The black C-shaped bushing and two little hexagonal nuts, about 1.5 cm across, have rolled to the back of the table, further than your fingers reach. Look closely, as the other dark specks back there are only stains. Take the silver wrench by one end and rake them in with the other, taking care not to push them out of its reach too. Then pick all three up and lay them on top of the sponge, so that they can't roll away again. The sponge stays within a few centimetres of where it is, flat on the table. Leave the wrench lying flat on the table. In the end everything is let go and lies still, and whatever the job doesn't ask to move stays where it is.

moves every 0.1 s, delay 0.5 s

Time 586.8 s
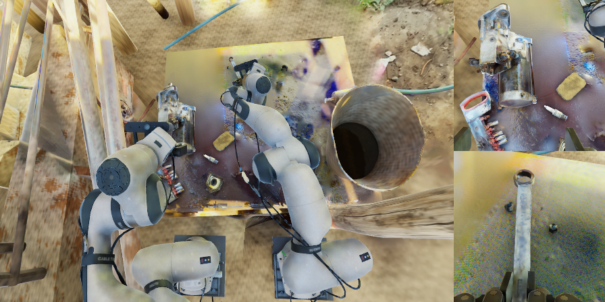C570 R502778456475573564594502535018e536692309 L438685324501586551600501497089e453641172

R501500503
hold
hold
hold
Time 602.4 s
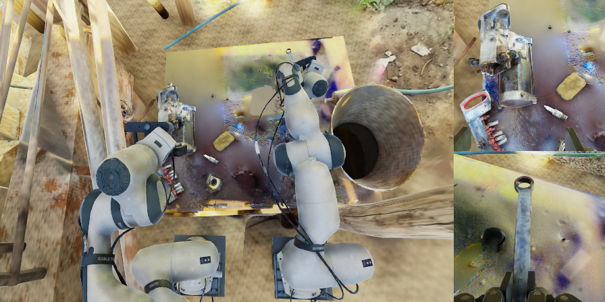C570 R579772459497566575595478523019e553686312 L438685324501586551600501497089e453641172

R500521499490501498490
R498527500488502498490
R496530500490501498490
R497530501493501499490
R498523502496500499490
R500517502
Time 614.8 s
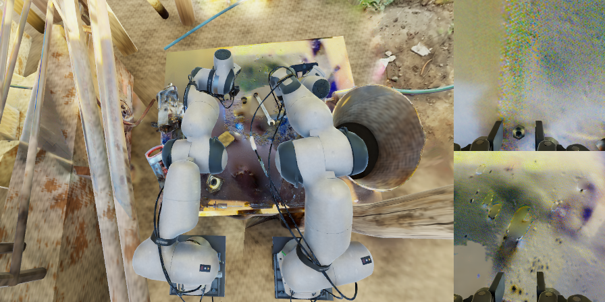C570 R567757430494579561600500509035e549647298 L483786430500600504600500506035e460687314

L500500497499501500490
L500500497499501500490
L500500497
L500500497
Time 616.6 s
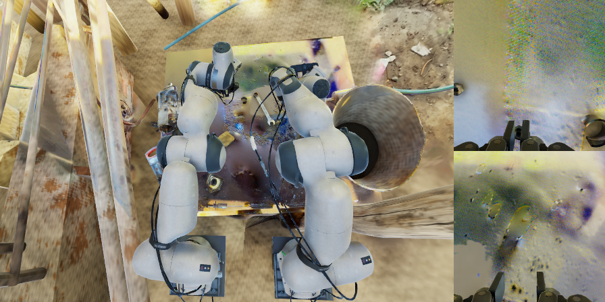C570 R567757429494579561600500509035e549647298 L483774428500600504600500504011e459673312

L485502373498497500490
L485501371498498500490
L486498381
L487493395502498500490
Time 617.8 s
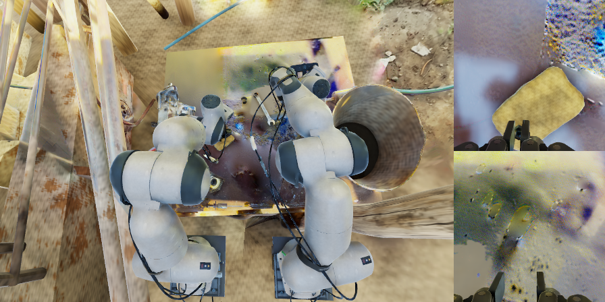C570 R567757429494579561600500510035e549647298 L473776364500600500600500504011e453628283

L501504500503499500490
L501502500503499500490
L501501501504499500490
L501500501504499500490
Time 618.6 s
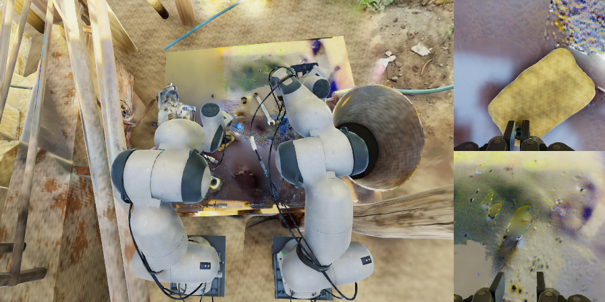C570 R567757429494579561600500510035e549647298 L473781360501600500600499505011e453629284

hold
L499498499
L499498500
L499498500
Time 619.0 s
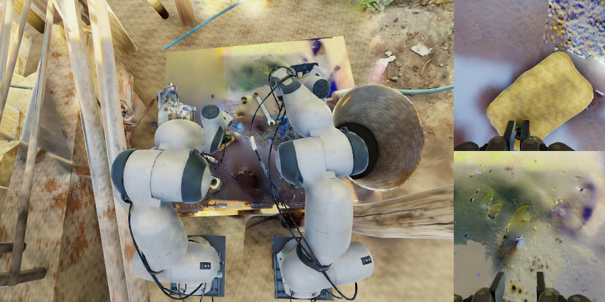C570 R567757429494579561600500510035e549647298 L473781360501600503600499505011e453629284

L499498500500500501514
L499498500500500501514
L500498500500500500514
L501498500500500500505
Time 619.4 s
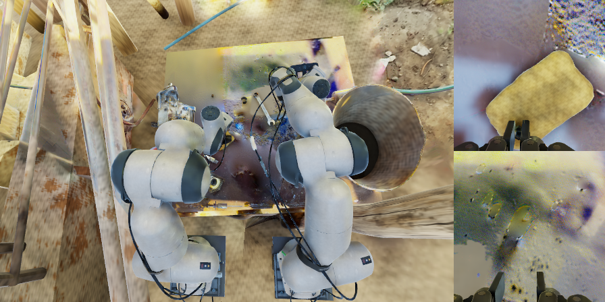C570 R567757429494579561600500510035e549647298 L473782360501600503600499506011e453629284

L501498499
L501498499
hold
hold
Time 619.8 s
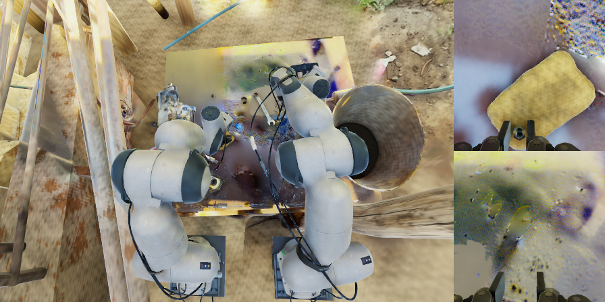C570 R567757429494579561600500510035e549647298 L473782360501600504600499506023e453629284

hold
hold
hold
L500491499
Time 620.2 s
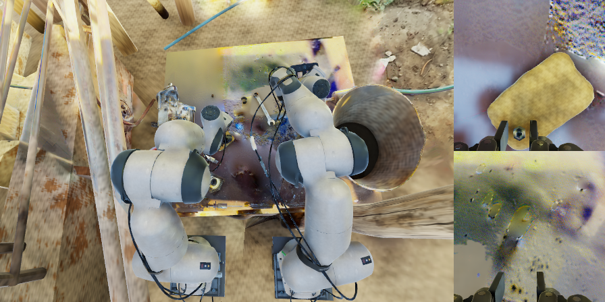C570 R567757429494579561600500510035e549647298 L473781361501600504600499505025e453628284

L500481500
L499465511499499500514
L497451521499498500514
L494459546500497499511
L492473568501496499500
L489492583501495499500
L487507592500494498500
L488518598499494498500
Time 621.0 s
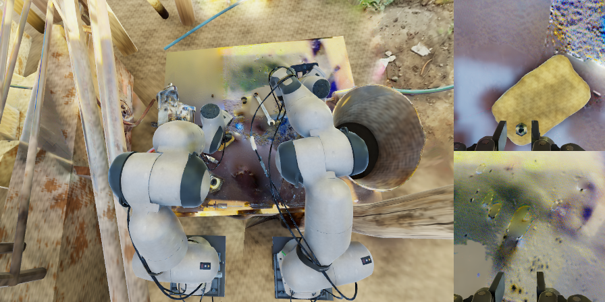C570 R567757429494579561600500510035e549647298 L472776362500600504600500507033e453627281

L489523601499493498500
L490523601499494498500
L491522600499493498500
L491521594500493498500
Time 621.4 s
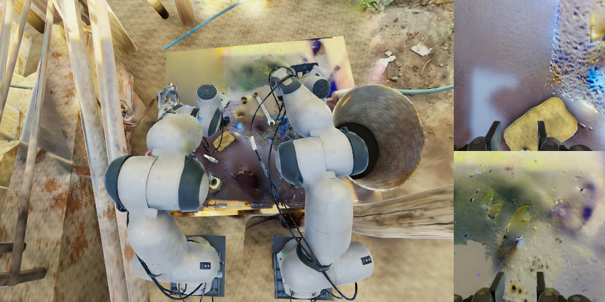C570 R567757429494579561600500510035e549647298 L470763378499600508599500512039e453627281

L492520589500493497500
L492526578500494498500
L493531570500495498500
L495539552500496498500
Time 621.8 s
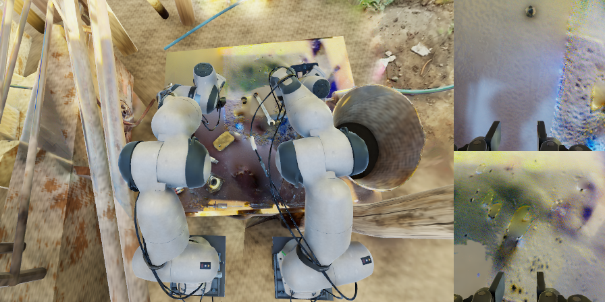C570 R567757429494579561600500510035e549647298 L467764400499600509599499517039e452637293

L497544536500497498500
L497538522499498498500
L497527514
L497516510
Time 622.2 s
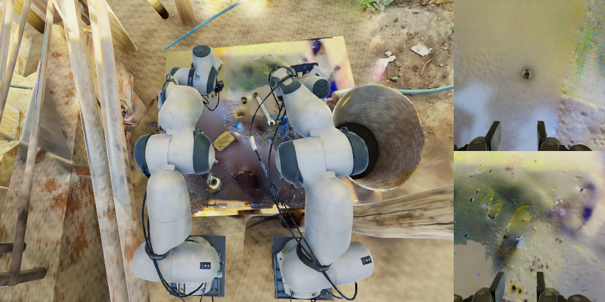C570 R567757429494579561600500510035e549647298 L464765425499599510597498523039e453656306

L497510507
L496509505
L496510503
L496510504
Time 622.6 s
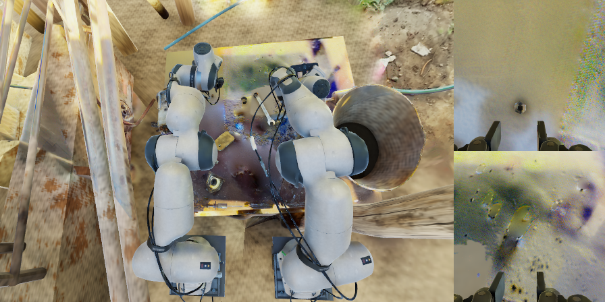C570 R567757429494579561600500510035e549647298 L464774434500599511597498525039e453671312

L497506505
L498500506
L498496504
L499495502
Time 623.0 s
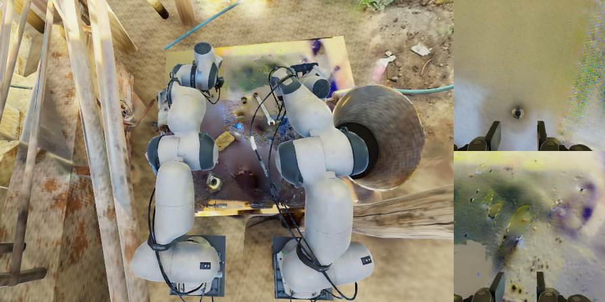C570 R567757429494579561600500510035e549647298 L464775435500600510597498525039e453675313

L500496500
L501498499
L501500498
L501500498
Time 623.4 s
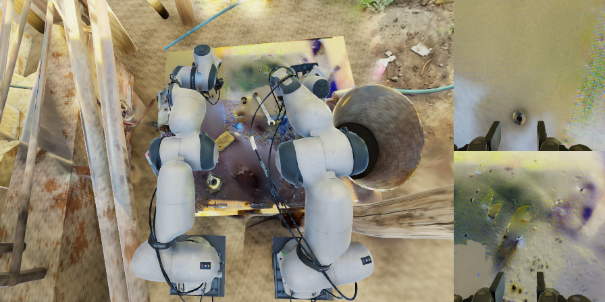C570 R567757429494579561600500510035e549647298 L463778436500600509596497526039e453678314

L501500498
L501500498
L501500498
L501500498
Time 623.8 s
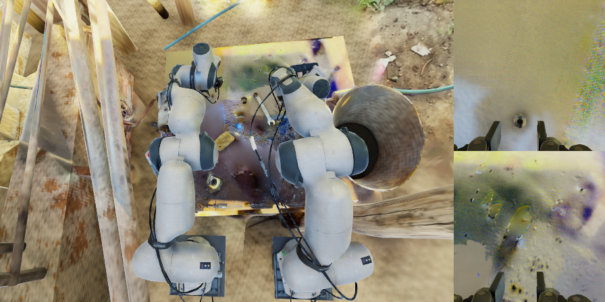C570 R567757429494579561600500510035e549647298 L463777436500599510596497526039e453679314

L500500498
L500500498
L499500498
L500507498
L500513498
L500519499
L500523501
L500521504
L500518506
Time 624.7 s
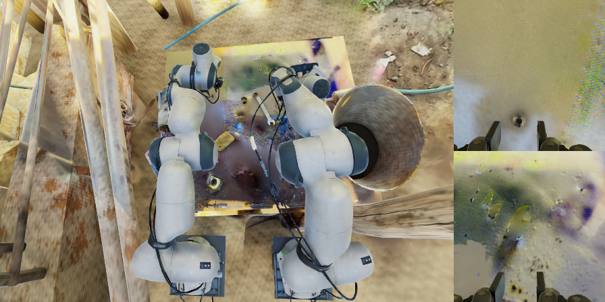C570 R567757429494579561600500510035e549647298 L463777436501600510597497526039e453679314

L500512509504500500500
L500509511504500500500
L500505511504500500500
L500504511504500500500
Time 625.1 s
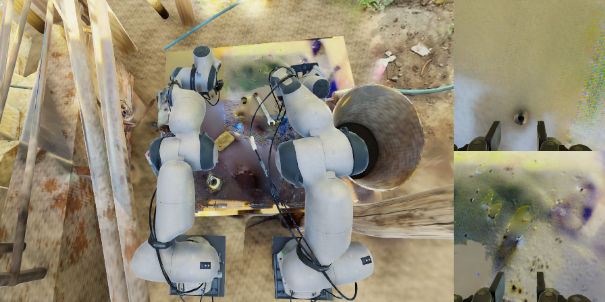C570 R567757429494579561600500510035e549647298 L463782434501600507597497526039e453680314

L500503511504500500500
L500503511504500500500
L500503510503500500500
L501503510503500500500
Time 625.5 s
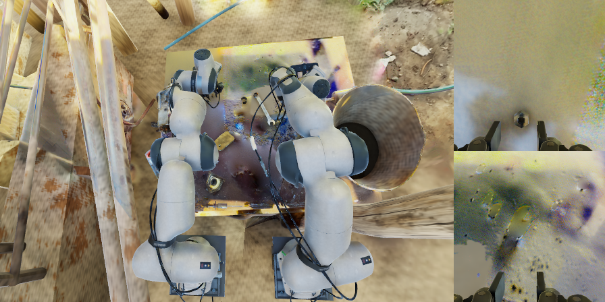C570 R567757429494579561600500510035e549647298 L463785433501600507597497526039e453682315

L500503509
L500502508
L500501505
L500500503
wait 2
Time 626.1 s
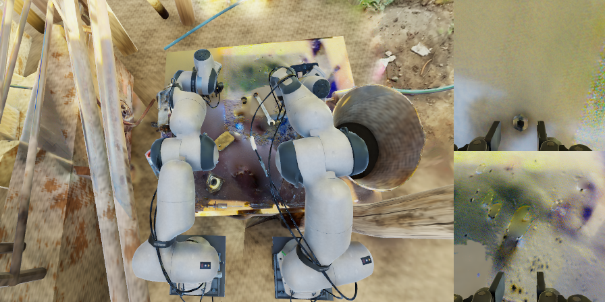C570 R567757429494579561600500510035e549647298 L463785434501600508597497526039e453682315

hold
hold
hold
hold
